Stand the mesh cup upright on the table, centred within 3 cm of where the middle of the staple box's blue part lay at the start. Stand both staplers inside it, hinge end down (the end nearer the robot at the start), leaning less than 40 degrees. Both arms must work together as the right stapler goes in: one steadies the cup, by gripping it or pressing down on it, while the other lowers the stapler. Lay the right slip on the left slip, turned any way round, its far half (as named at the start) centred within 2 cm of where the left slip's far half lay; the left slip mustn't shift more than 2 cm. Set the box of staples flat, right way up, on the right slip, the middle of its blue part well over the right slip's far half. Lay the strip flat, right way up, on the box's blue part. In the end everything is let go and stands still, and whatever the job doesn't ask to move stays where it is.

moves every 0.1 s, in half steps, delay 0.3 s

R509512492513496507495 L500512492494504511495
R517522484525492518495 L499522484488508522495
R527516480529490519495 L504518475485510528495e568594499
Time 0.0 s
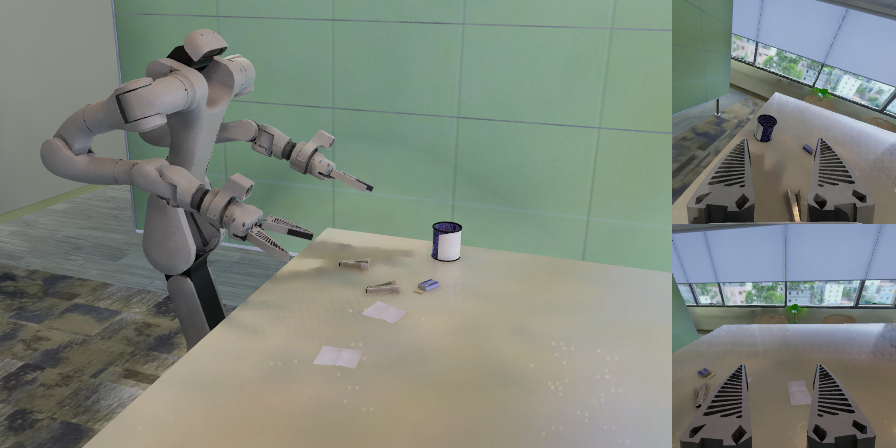C519 R485651633589535471467504406118e342620703 L525655758588537471482471406118e369618794

R533512480532490519495e692686377 L506516472485510528495e597616486
R536512480532490516495e654642308 L508516468489510527495
R531500490522492512495e592580300 L511502476493506513495
R525510479522490520495e565534254 L512504478494506514495
R525520471526486530495e551492218 L505522479494508525495
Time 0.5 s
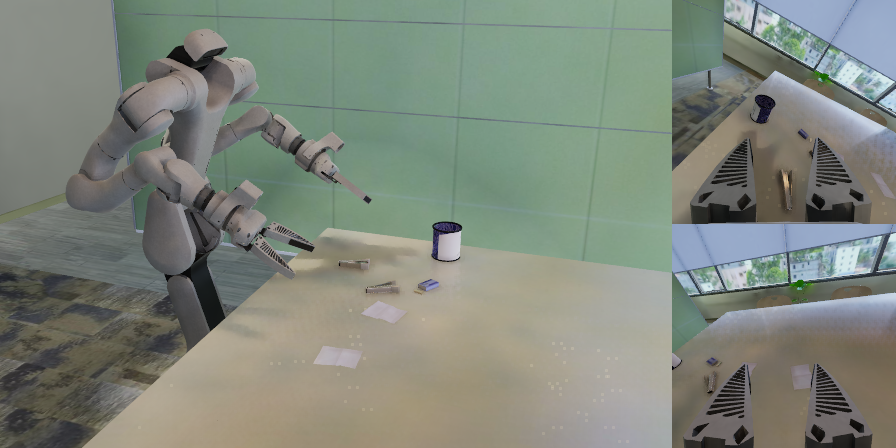C519 R489657629584552485471520407108e358640685 L524662754575554461485457411108e382632796

R525524460530484538495e537444190 L501538480496510537495e628502682
R524528447531484548495e538396173 L499546482497512544495e652474714
R526526431532486555495e550354175 L496556484501512551495e677422748
R526530420528488562495e570314195 L490570487508512558495e705362758
R527532414522490564495e591286232 L486580491515512560495e721324723
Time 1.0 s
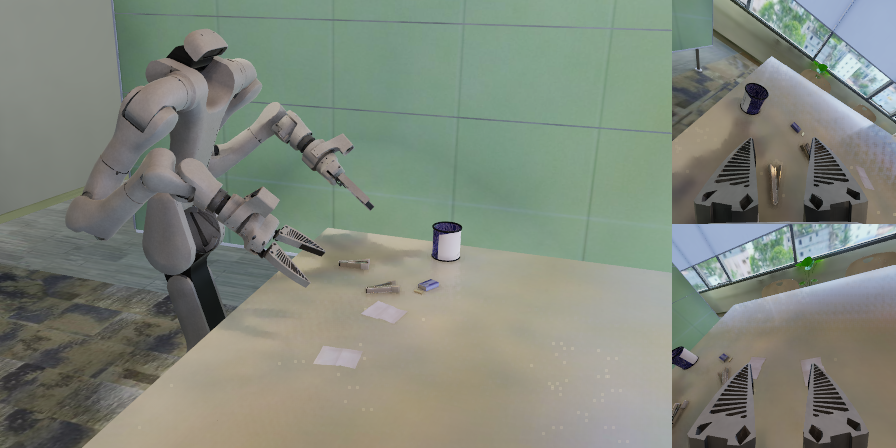C519 R494663630577563502476532408098e368639649 L526663746566559454485450415097e403634813

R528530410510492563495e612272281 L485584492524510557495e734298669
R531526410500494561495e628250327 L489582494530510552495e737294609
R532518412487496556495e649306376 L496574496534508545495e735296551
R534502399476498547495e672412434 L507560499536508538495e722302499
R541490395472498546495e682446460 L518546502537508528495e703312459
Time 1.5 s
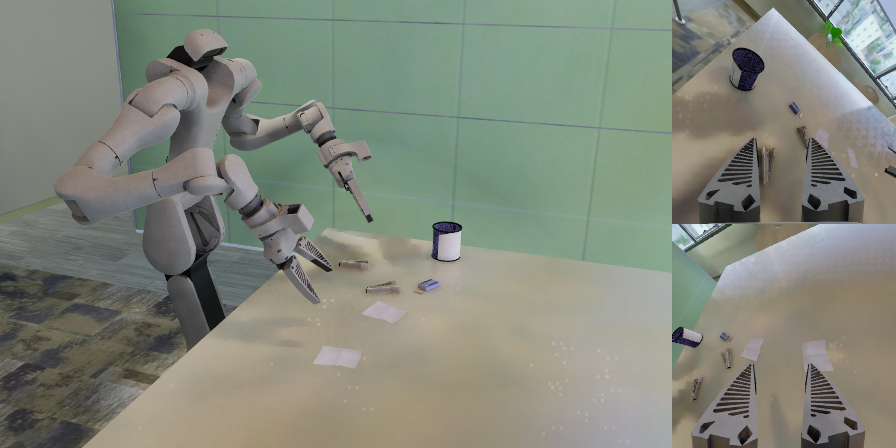C519 R497675627546586521475536410088e382617612 L523675740537580453495451413087e439611841

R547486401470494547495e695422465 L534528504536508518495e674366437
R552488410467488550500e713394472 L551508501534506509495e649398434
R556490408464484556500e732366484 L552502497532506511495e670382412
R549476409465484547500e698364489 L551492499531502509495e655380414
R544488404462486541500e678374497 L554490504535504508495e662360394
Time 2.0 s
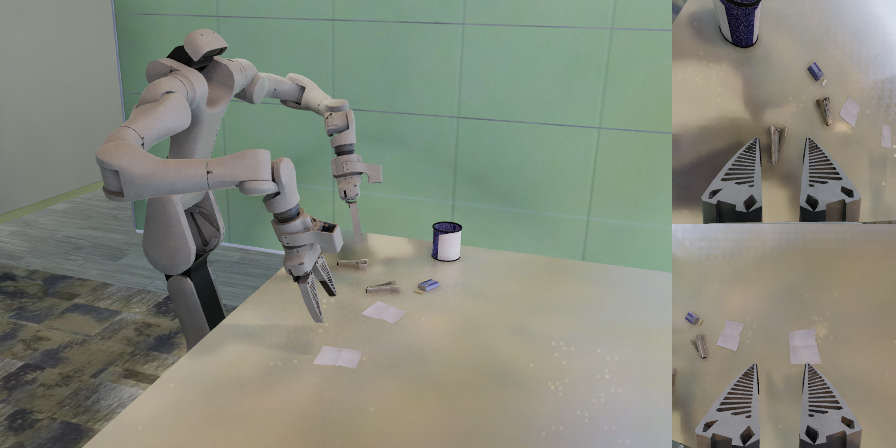C519 R499684621524595517470524408080e405604602 L517689736514594468496468405077e474586839

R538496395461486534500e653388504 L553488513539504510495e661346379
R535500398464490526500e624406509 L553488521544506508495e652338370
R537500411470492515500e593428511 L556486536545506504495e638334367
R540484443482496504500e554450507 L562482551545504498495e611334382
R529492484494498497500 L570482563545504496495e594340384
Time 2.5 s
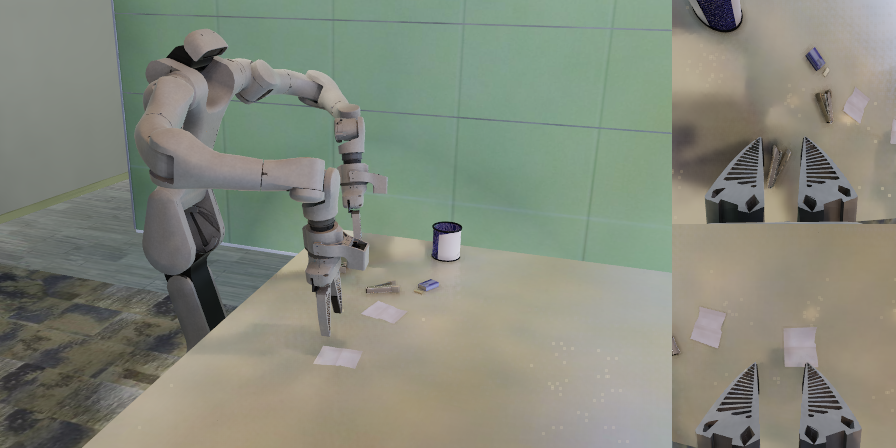C519 R501693616502600509473509404080e424597602 L516692728505596471496471404067e489581830

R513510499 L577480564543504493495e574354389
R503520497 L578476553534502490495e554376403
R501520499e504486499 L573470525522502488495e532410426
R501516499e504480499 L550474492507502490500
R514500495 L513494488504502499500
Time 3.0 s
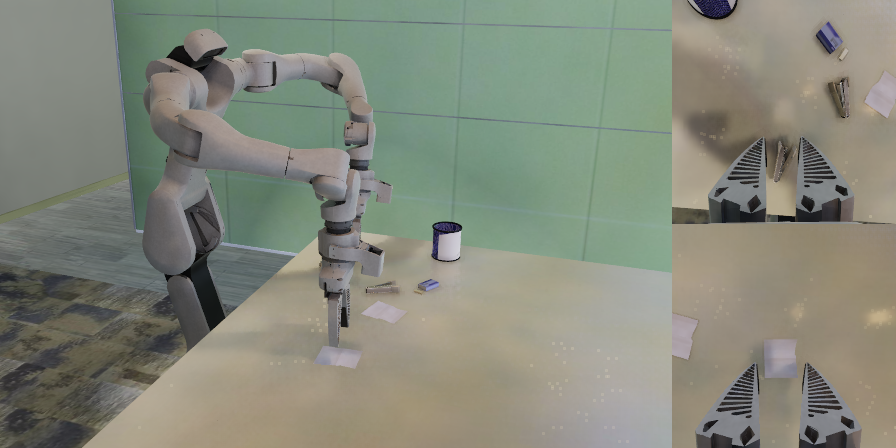C519 R505695609499600501475501403080e434590603 L520694735500600495493495400056e505566813

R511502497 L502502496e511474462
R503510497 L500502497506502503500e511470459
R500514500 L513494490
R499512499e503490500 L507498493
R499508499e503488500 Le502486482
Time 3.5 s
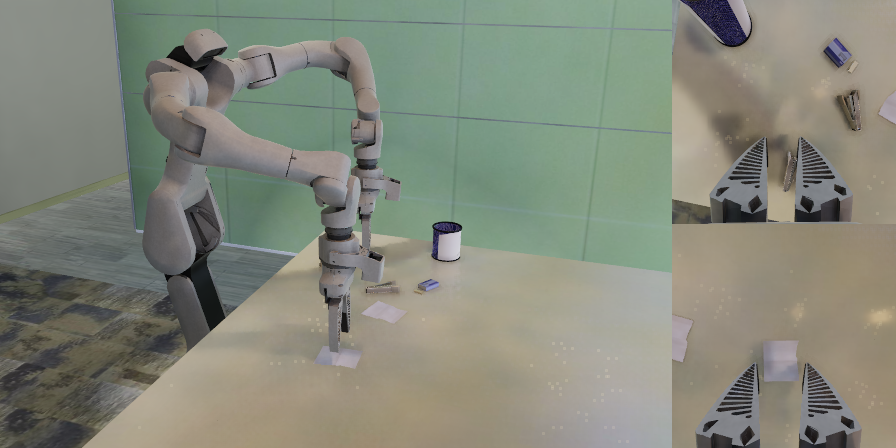C519 R506696609501600501475501403080e434588603 L523693734501600499491499400054e509556803

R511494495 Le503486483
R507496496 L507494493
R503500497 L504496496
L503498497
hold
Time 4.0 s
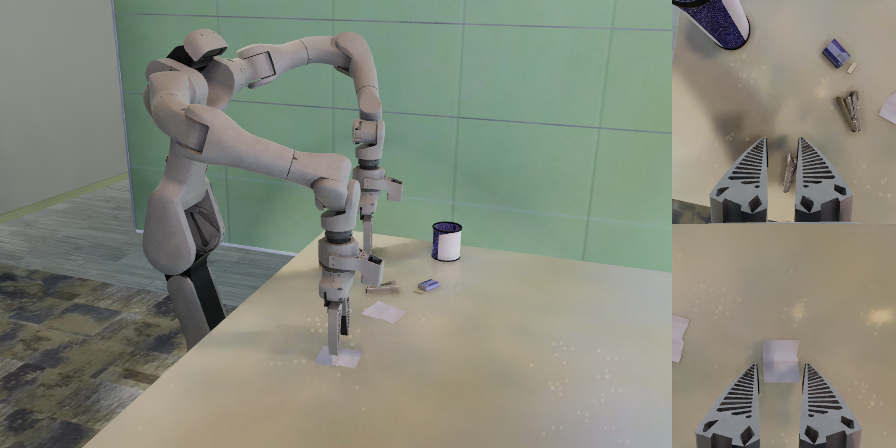C519 R505698609500600501475501403080e434588603 L523693733501600500490500400054e510553799

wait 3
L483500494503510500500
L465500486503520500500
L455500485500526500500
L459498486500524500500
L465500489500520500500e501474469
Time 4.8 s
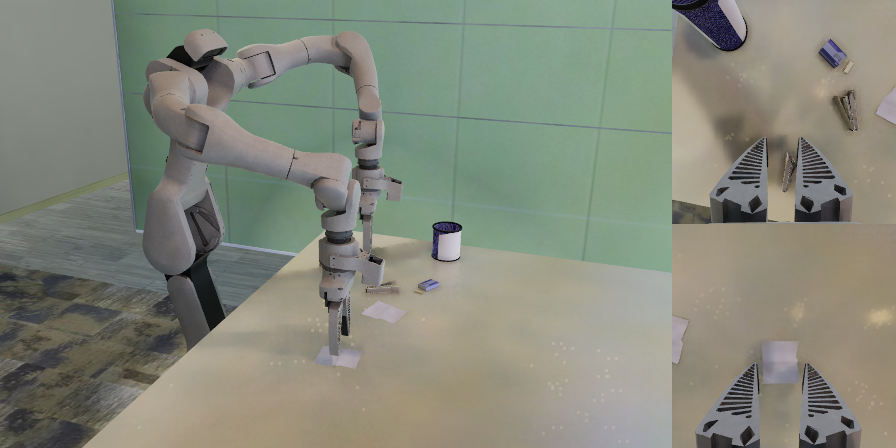C519 R506698609500600501475501403080e434588603 L520693731501600500483500401054e510552796

L472500491500518500500e501468463
L490494490500512497500
L489494491501510499500
L485498495500508500500
L485500495500508500500
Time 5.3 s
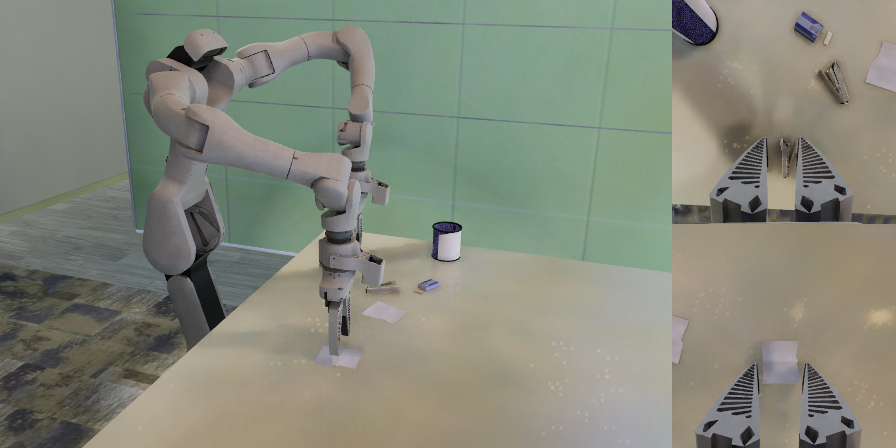C519 R506698609500600501475501403080e434588603 L513693729500600500470500405054e511548791

L487500495500508500500e499482479
L489500494500508500500e498478474
L492496494500508497500
L490498495500508500500
L493500498
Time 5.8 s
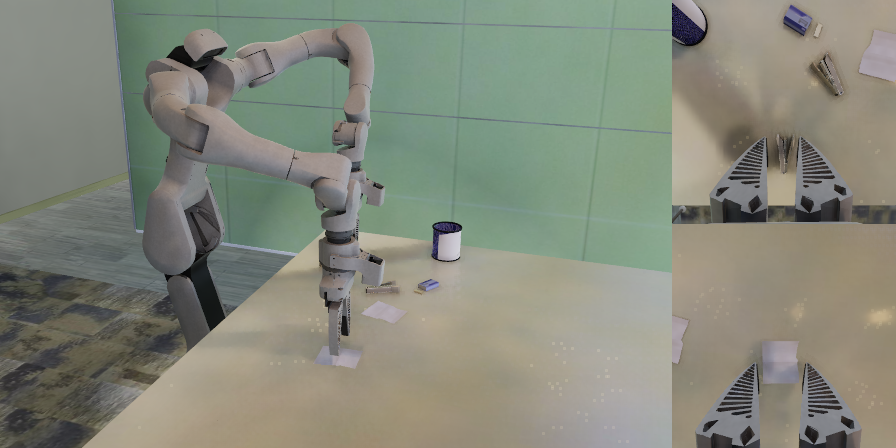C519 R506698609500600501475501403080e434588603 L510693728500600500465500406054e511547789

hold
Le499492493
Le499492493
hold
hold
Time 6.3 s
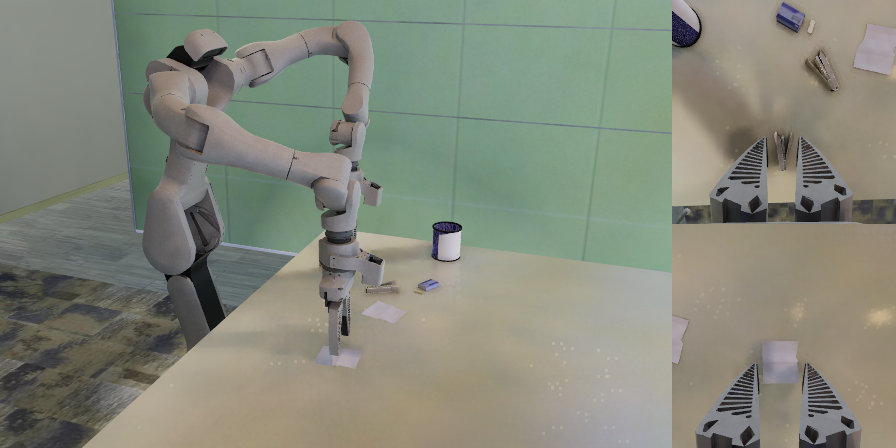C519 R506698609500600501475501403080e434588603 L508693728500600500462500407054e510545786

hold
R500506500 L500504500506500497500
R500512500 L500510500511500495500
R496518501 L496522501517500492500
R493522501 L494532503520502492500
R496516501 L494524503513502496500
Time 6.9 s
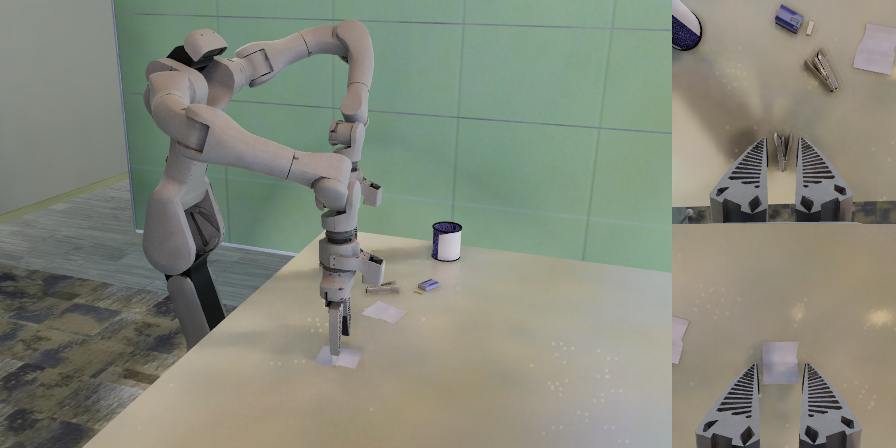C519 R506698609501600501475501403080e435588603 L509693727502600504462504408054e511545782

R496512501 L494522503507500499500e501508463
R497512500 L497522506e501506475
R497512500 L497522503
R499510501e503492500 L497518503
R499510501e503490500 L499516501
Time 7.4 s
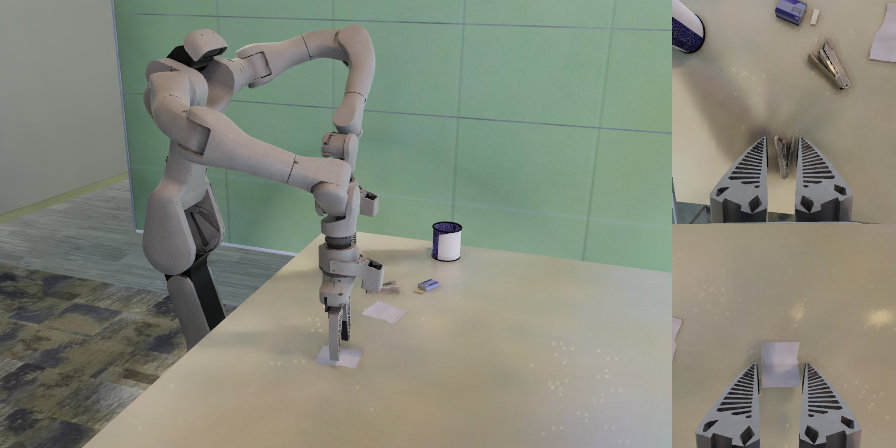C519 R506701609501600501475501403080e435589604 L509699728506599513462514409054e512548772

R507504499 L501514501
R504506499 L501514501
R499508499 L500510500
R497510500 L499508501
R494514500 L500508500
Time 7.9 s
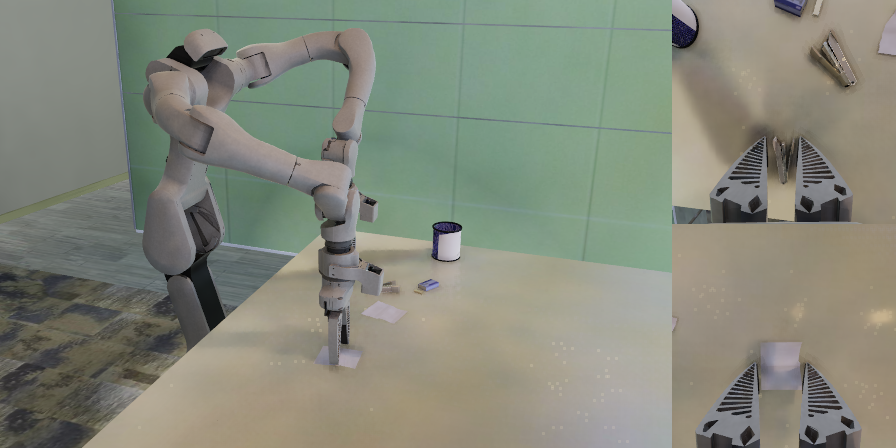C519 R506703609501600501475501403080e435588604 L508702728506599513462514409054e512550770

R494512500 L501506501
R494508500 L501504501
R496504498
R496504498
R494504500
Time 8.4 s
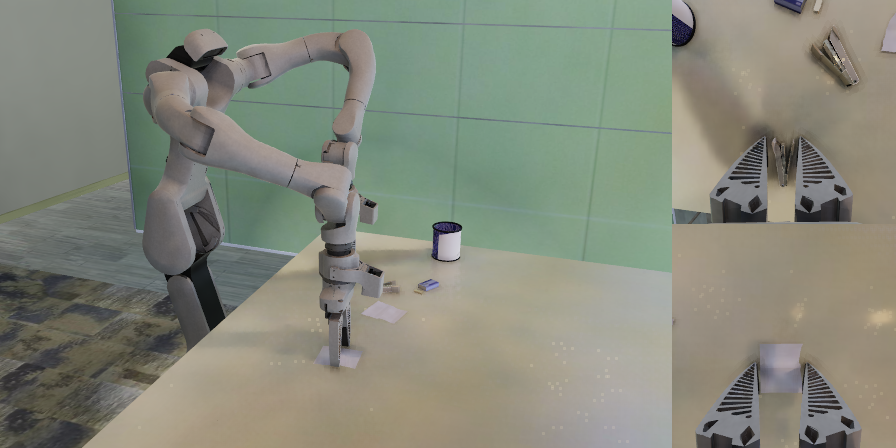C519 R506705609501600501475501403080e435589604 L508703728506599513462514409054e513551769

R496504501
hold
hold
hold
hold
hold
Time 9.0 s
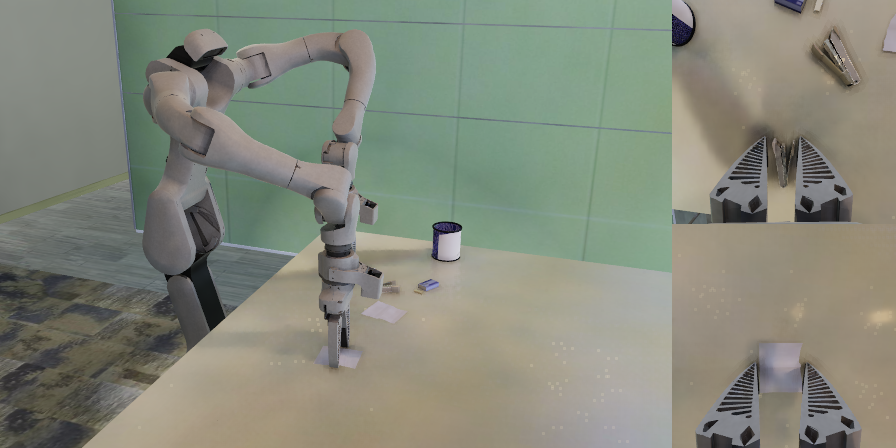C519 R505705609500600501475501403079e435589604 L508703728506599513462515409053e513551769

R500502500
R500502500500500500495 L500500500500500500495
R500502500500500500495 L500500500500500500495
R501500499500500500494 L500500500500500500494
R501500499500500500494 L500500500500500500494
R501500501500500500494 L500500500500500500494
R499500501500500500494 L500500500500500500494
R499500501500500500494 L500500500500500500494
R500500500500500500495 L500500500500500500494
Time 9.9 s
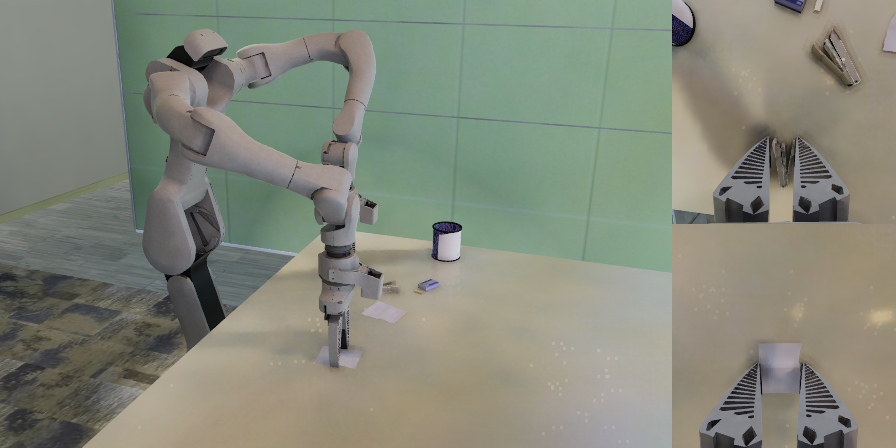C519 R505706609500600501474501403069e435589604 L508703728506599513462515409042e513551769

R500500500500500500495 L500500500500500500494
R500500500500500500507 L500500500500500500494
L500500500500500500495
L500500500500500500495
R500484500 L500478500500500500507
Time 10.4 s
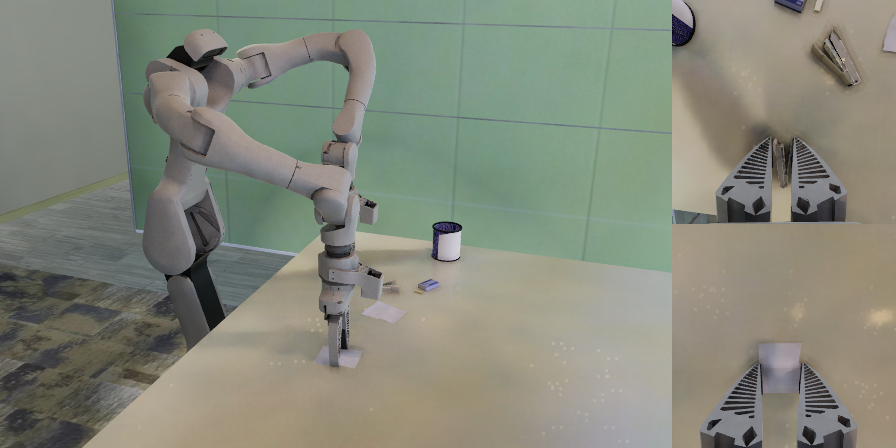C519 R505706609500600501475501403068e435589604 L508703728506599513462514409034e512550770

R500468500 L500458500
R501456504 L500444500
R501454504 L500442500
R501470501 L499464501
R501486501 L500484503
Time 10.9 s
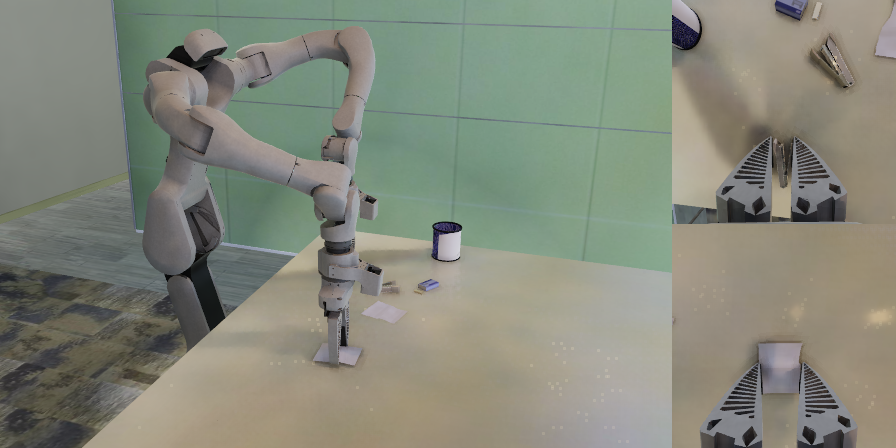C519 R505701609500600500475500403068e435588603 L508698728506599513462514409034e512547771

R500494503 L498494504
R500494503 L497496503
R500496503 L497498503
R500496503 L497498503
R500496503
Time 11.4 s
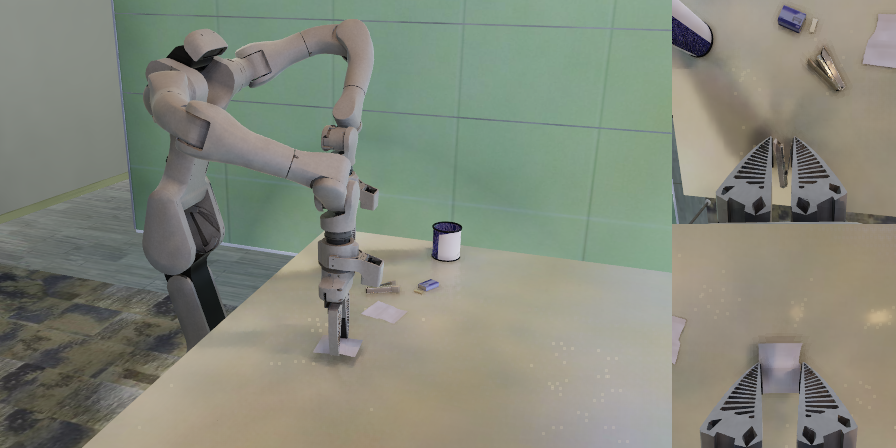C519 R505698609500600500475500403068e434586603 L509693728506599513462514409034e510543773

hold
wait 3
R512500524 L524482508496502493500
R524500546 L548464513492502486500
R524500537 L539470507492502488500
R523500533 L542468504492502488500
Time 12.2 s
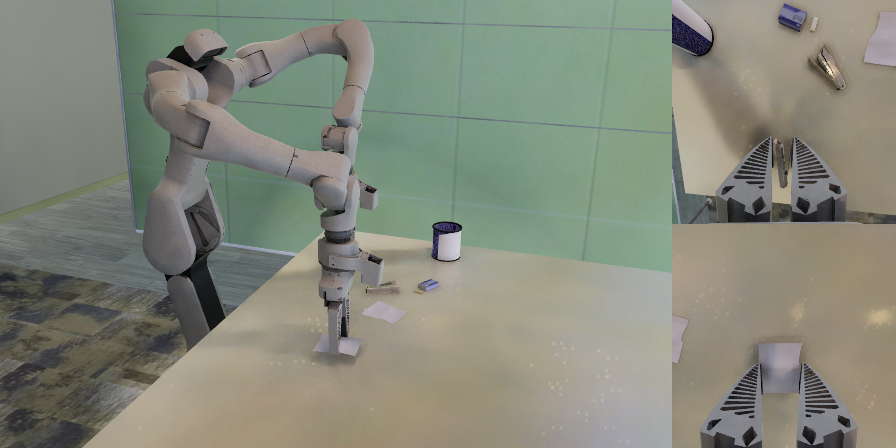C519 R505698610500600501474501403068e435586603 L510692729507599513462515409034e510542775

R526500539 L553462510491502484500e478458532
R531498550500502500500 L562454513488502481500e472452540
R520500530 L544466503490502487500
R522500529e521484511 L542466501492502488500
R526500539e526482513 L552462509491504484500
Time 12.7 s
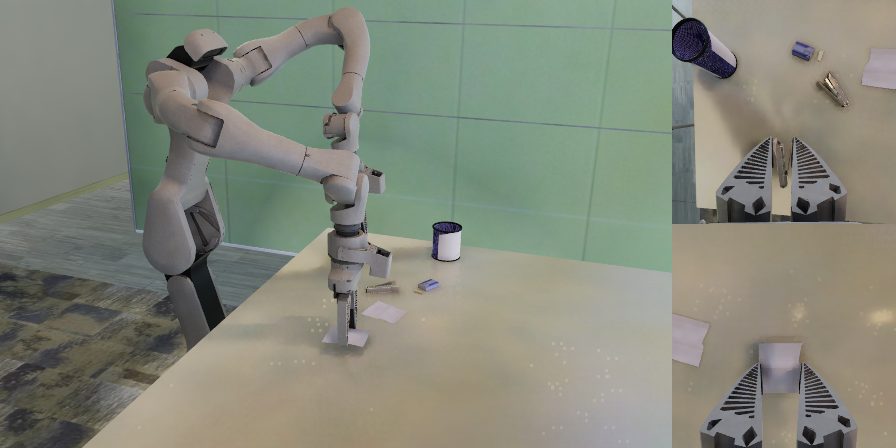C519 R511697621500600501474501403068e440585606 L521684733520598506462513409034e506535783

R542492554 L559454510489504483500
R529496531 L537468504492502488500e475470518
R523500530499502499500 L539470504492502488500e477472516
R527500540 L555462509489504483500
R531502553e536484524 L566454509488504481500
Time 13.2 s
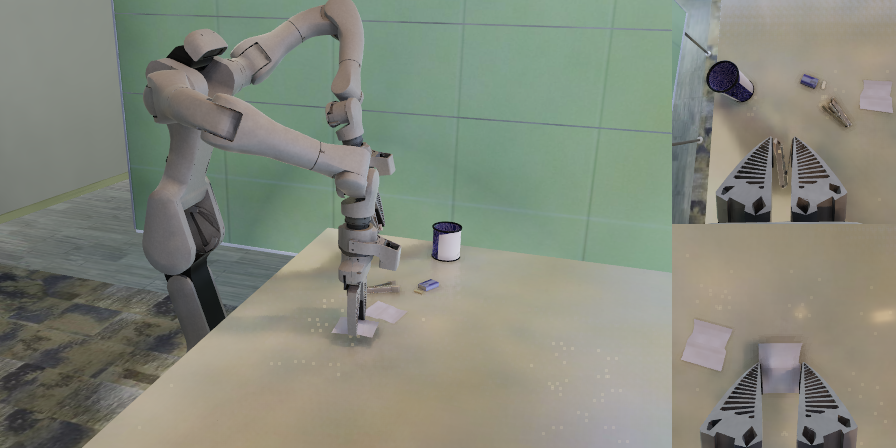C519 R517697631500600501474501404068e447583610 L533675736531595499461512409034e500528793

R519502534e525480518 L540468501492502488500
R530492535 L542472504490502487500
R534494542500502497500 L555472511489504483500
R534498550 L568464510486502480500
R523502536 L542474501490502487500e486520552
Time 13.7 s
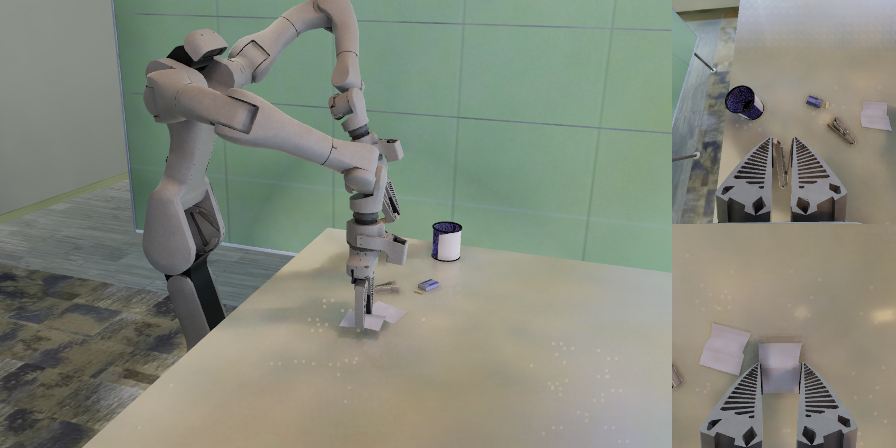C519 R521697640499600501473501404068e453581614 L545668739543590492460510409034e495525802

R520504536 L544478503490502487500e488532561
R524504543e529492528 L558482514488502484500
R530504555501502499500e534494536 L569478520486502480500
R526498533 L545480507490502487500e483542558
R523504528 L547482506490502487500e483558563
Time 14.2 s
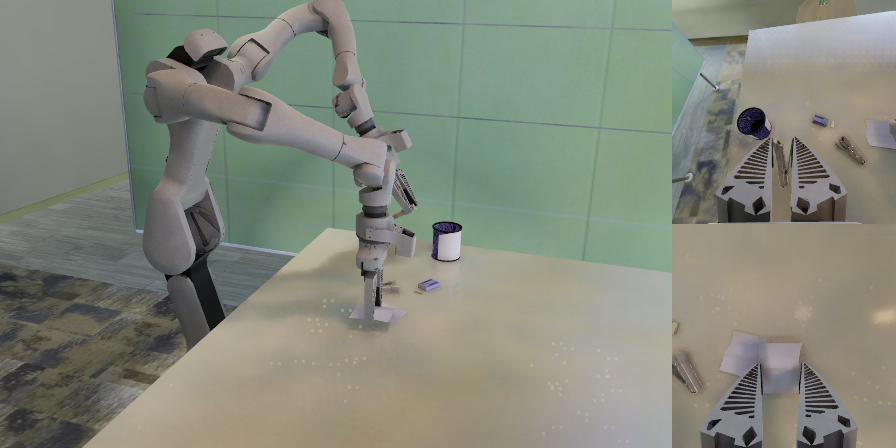C519 R526698649499600501472501404068e458581619 L557663742553583484459509409034e492530813

R525510532 L559490516489502483500
R524514543 L567492519486502480500
R515510530 L545488507490502487500e480552543
R511516523500502500500 L545490510489502488500e476558545
R512522522 L558494517489502483500
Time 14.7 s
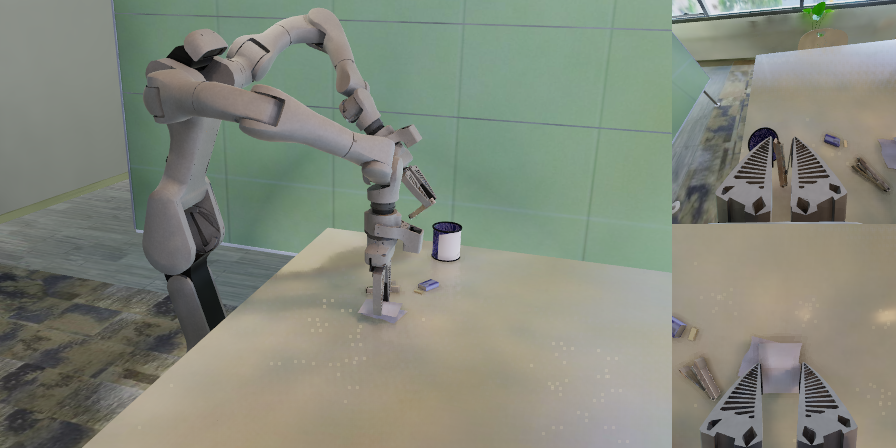C519 R532699658500600501472501404068e464582625 L572658746565572475458507410034e487542827

R512528527 L569494523486502480500
R508518520 L542498513489502488500e482548525
R504514513 L539504515490500490500
R504514507 L556496516491504484500
R504510504501500499514 L539500515493502487500
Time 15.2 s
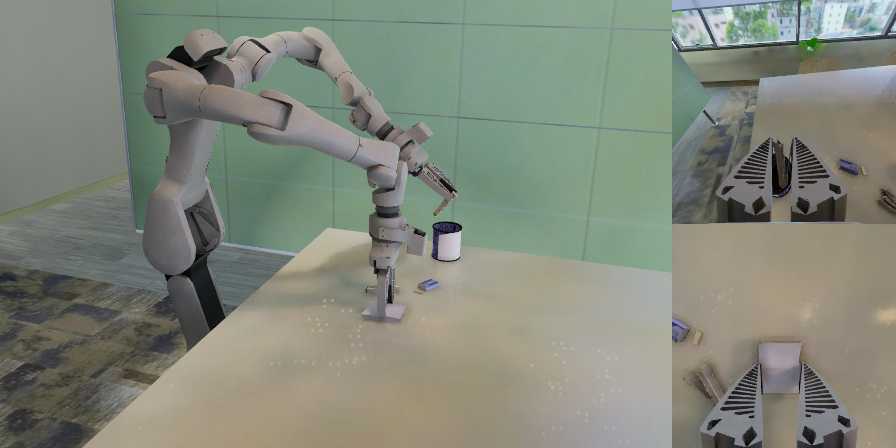C519 R533703661500600500471500404068e466585629 L586656749573560468457505410034e483554834

R506506500499500499514 L510506507
R504502499499500499509 L497504497
R503502500
R503502500
R504502499
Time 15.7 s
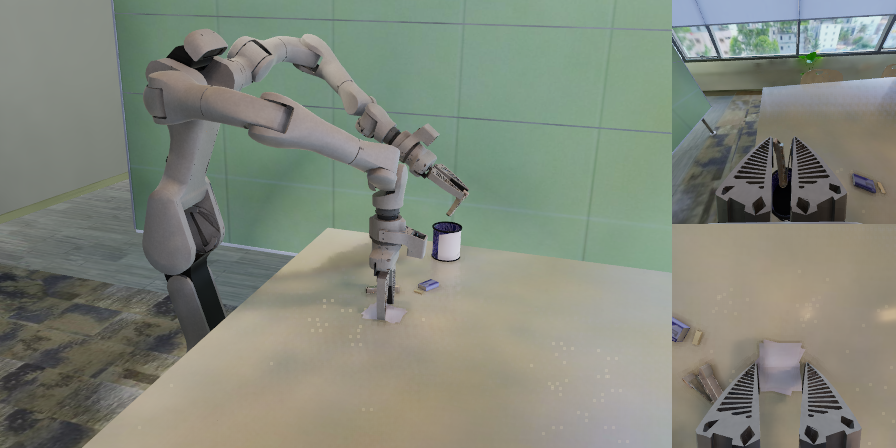C519 R533704662500600501471501404081e467586630 L591656752577554465456505410034e482558835

R504502499
R504478502
R504452504500498500500
R518438525502486496495
R530440540503472492495
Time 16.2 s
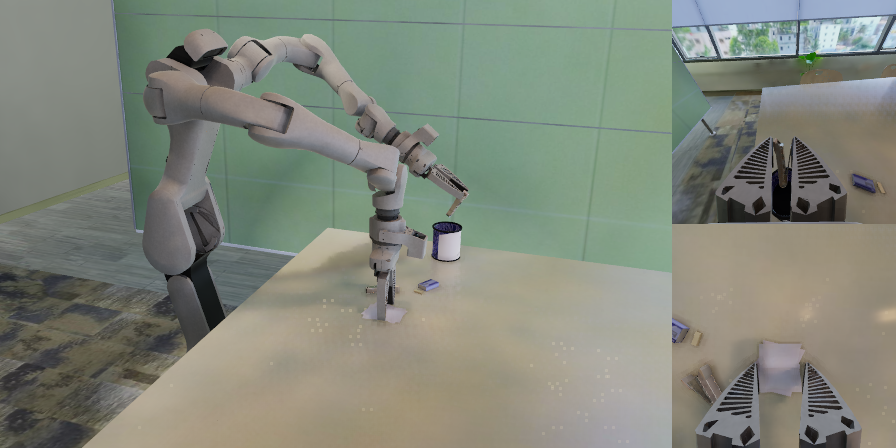C519 R533703662500600500471500404081e467585630 L591656751577554465456505410034e482558836

R522462532502478493494 Le491514508
R523482533502476493494 Le490516510
R533492543502468493494 L494512505
R535496555502464493494 L499504501
R529504557502464493494 L503496500
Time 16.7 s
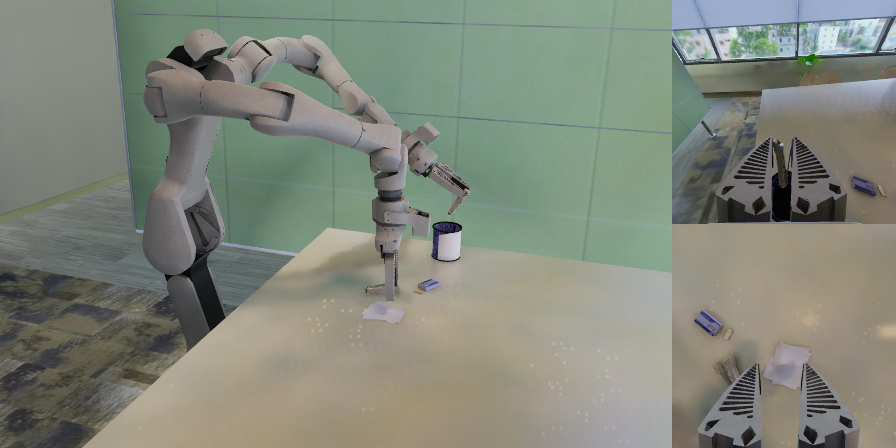C519 R540693669506600502490503401070e469581634 L591656751577554465456505410034e482559836

R529506557503464492494 L503496500
R528504556503464492494
R528504556502464493494
R529504557502464493494
R528504559502464493494
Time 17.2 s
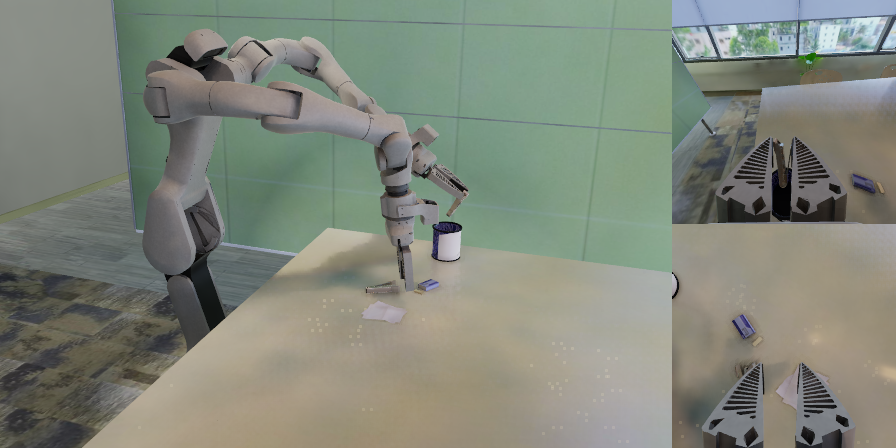C519 R550693682513599507522504402058e474583644 L592655751577554465456505410034e481560836

R528502556503464494494
R515504533502478496494
R516502529502482496500
R518502527500480494500
R520500527500480494500
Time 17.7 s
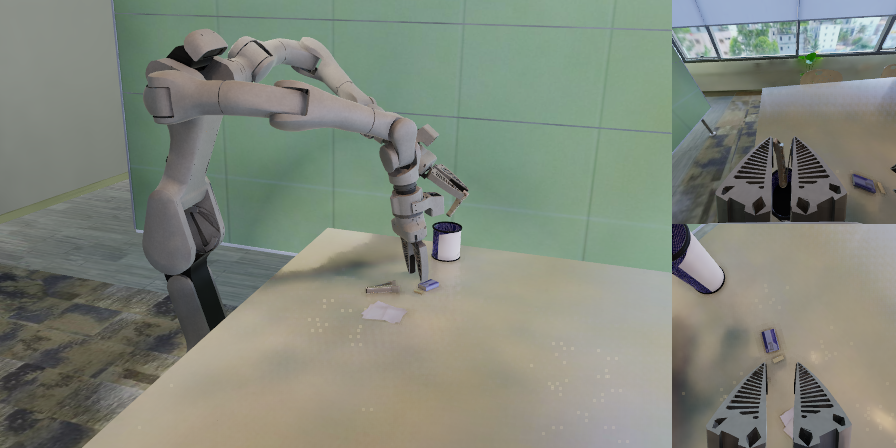C519 R557693694516598513547504412047e476584653 L592656751577554465456505410034e481560837

R515500522502486496500
R515498516500490497500
R512498513499490496500
R510498513499490496500
R508500509500492497500
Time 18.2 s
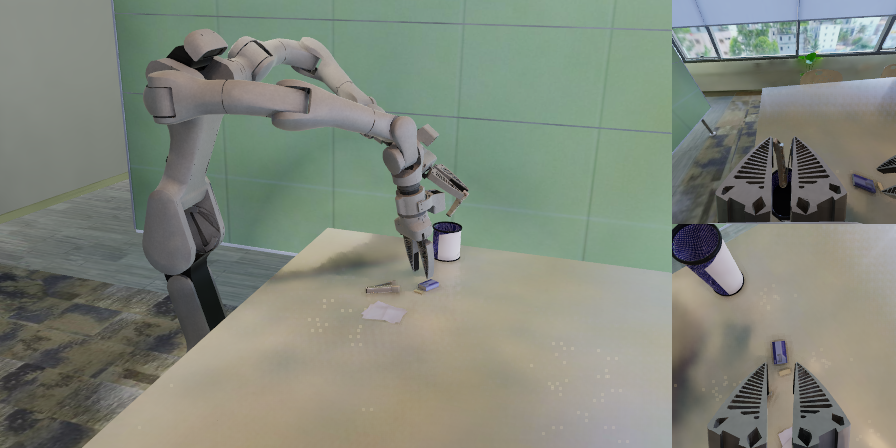C519 R560694699518597516558503419046e477584657 L592655751577554465456505410034e481560837

R511498506500494497500
R508498506499494499500
R507500507499492499500
R507500507499494499500
R503502503
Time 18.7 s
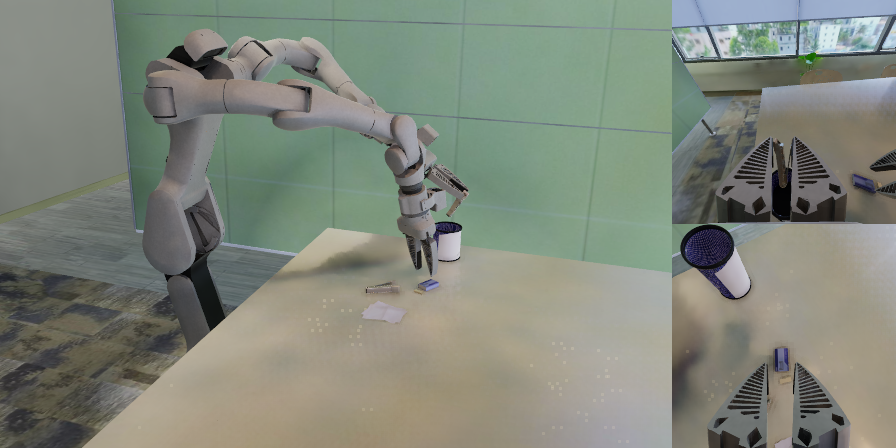C519 R562694702519597517563501423046e477584659 L592655751577554465456505410034e481560837

hold
R499504496
R499502496
hold
hold
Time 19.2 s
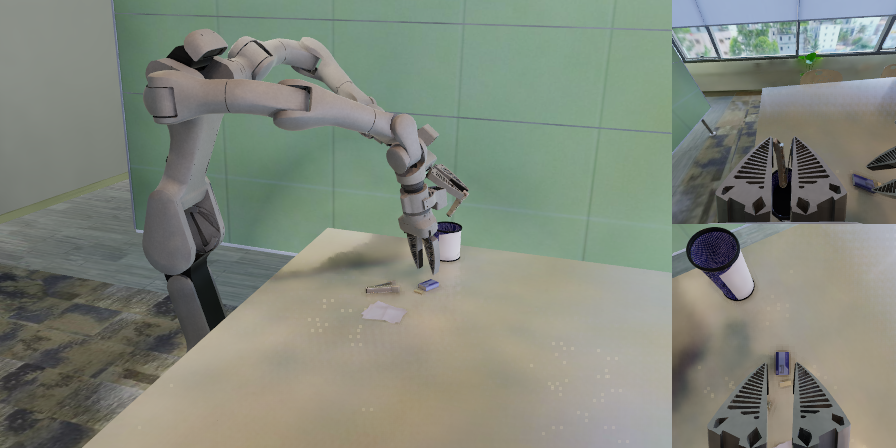C519 R563693703519597517565501424046e477585661 L592655751577554465456505410034e481561837

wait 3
R503512500 L494518503496500496500
R504524502 L490536504492500488500
R503532506 L484560509488500481500
R503532509 L477576513487500477500
R501522507 L473572515493500487500
R498520507 L464580512495500489500
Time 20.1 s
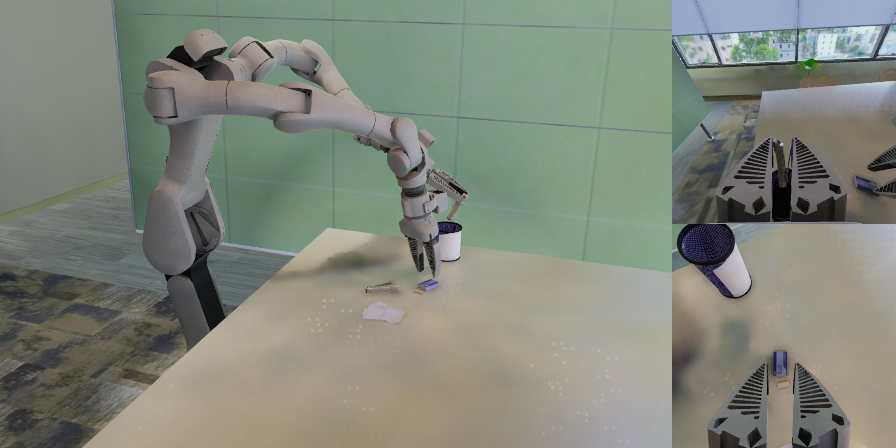C519 R564697702519597517565500424046e477587662 L592658751582544462456505411034e484565835

R501524504 L474572511489500480500e563592441
R501522504 L467586509492502488500e548592446
R498518507 L467588512497502497500
R498512504 L483552505
R500510503 L491526503
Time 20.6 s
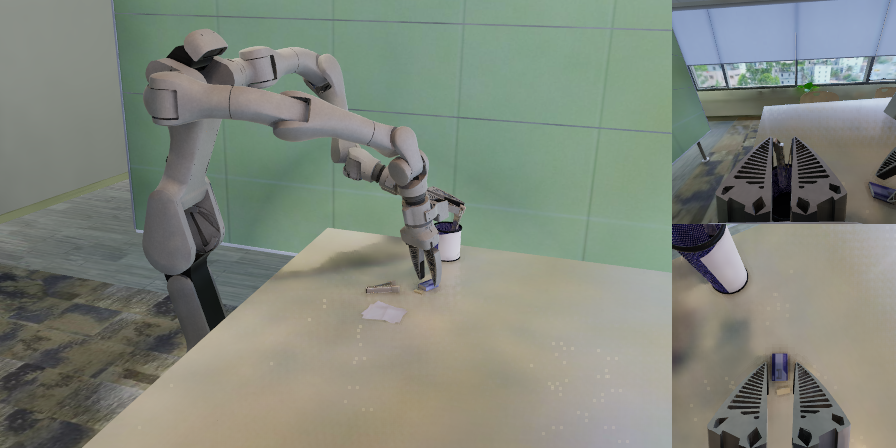C519 R565702703519597517565500424046e476592666 L588672753587526459456504410034e496577826

R500504503503500500495 L499508501500498500514
R498502504503500500495 L501500501500498500511
R500500503500502500494e497508500 L500498500500500500507
R503494506501502499494e497508506
R496502498501502501494
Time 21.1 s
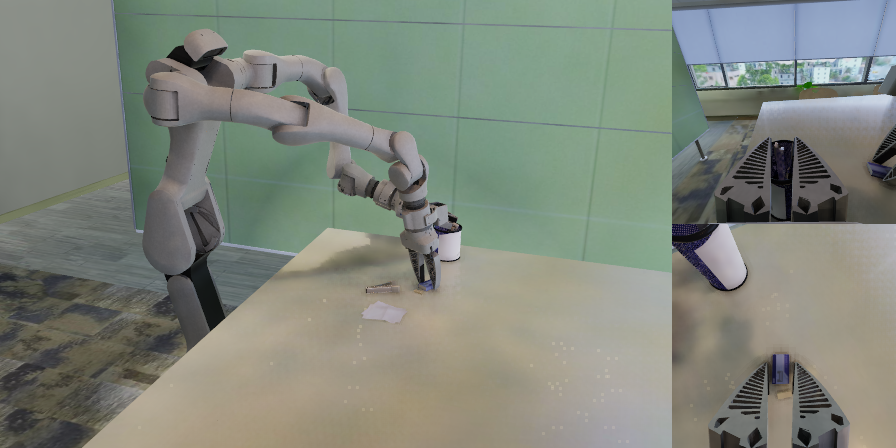C519 R564705702519597517565501424041e476595668 L586679754587526459456505410044e499585821

R495506494500500503494
R500500497497500500494
R501498507500500500494e501496499
R500498503501500501494
R503494503500500500495
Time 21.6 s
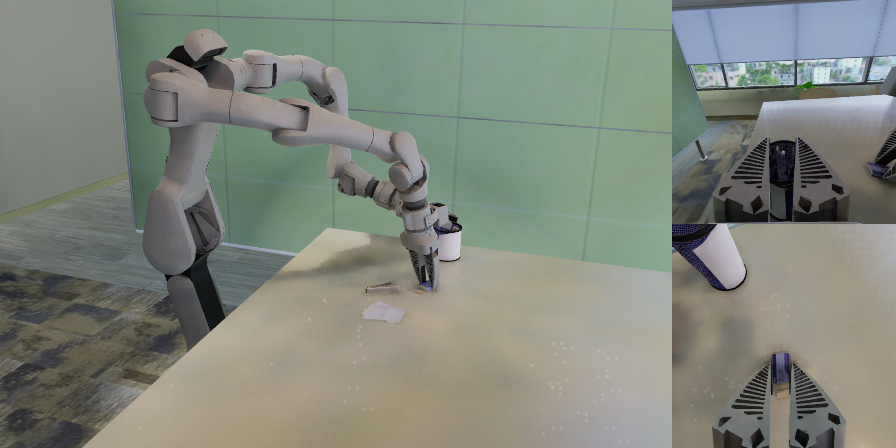C519 R564704703519597517565500424031e475596668 L586679754587526459456505410044e499585821

R500496503500500500495e500502494
R500476503501500499507 L500482500
R502458496 L500464500
R506452497e506476480 L506466500
R507464499e502490496 L508482500
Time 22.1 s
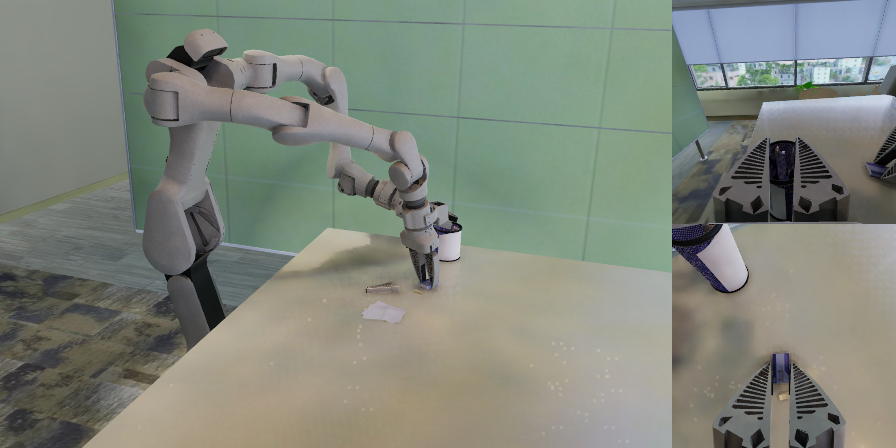C519 R564704704519597517565501424030e476594668 L585678754587526459456505410044e499584822

R499486493 L503496500
R499490499
R506484500
R506482500
R504482502
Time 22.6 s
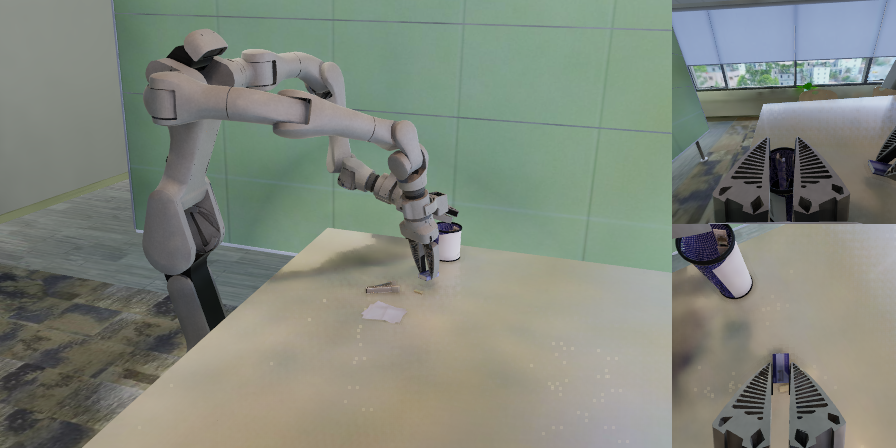C519 R564697703519597518565501424030e477590663 L586674754587526459456505410044e497581824

R503482503
R504486504
R504492504
R503494506
R501494504
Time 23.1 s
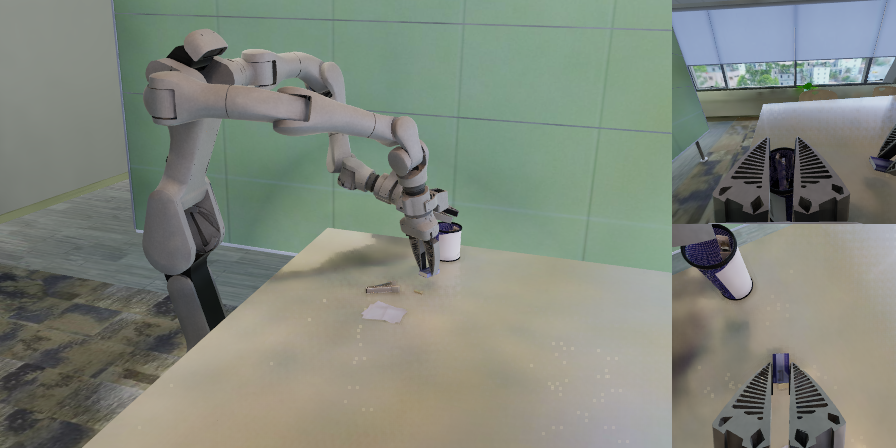C519 R564694703519597517565501424030e477589662 L586674754587526459456505410044e497581824

R501494504
R503494506
R501496504
R501498504
hold
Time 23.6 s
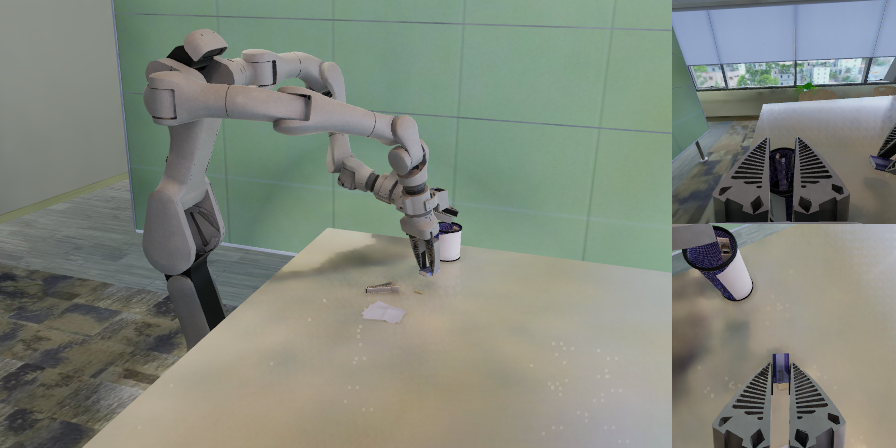C519 R564694703519597518565501424030e477588662 L586674754587526459456505410044e497581824

hold
hold
hold
R484500474499490501500 L499500501500500500540
R468498448499480501500 L497498503500500500540
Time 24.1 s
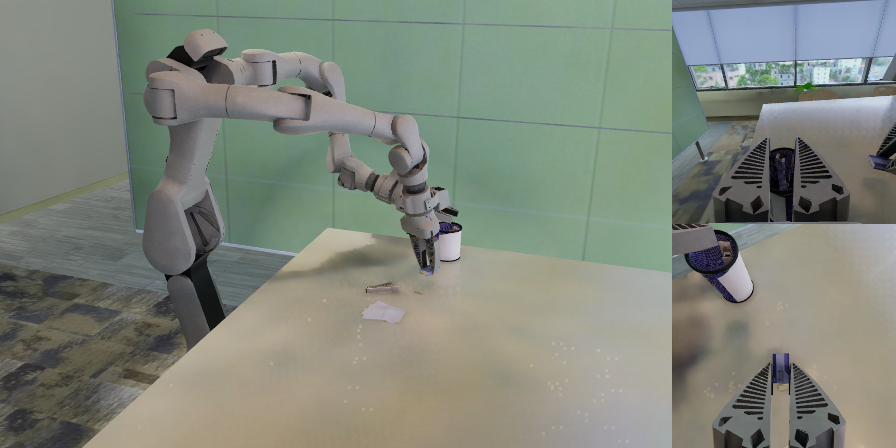C519 R564694704519596518565501424030e477587660 L586674754587526459456505410044e497581824

R483496450499486499500 L496498501500500500540
R485494449500488497500 L493498501500500500540
R472498441500480497500 L493498501500500500529
R468496431499478499500 L494496505500500500512
R469494433499478499500 L493494507
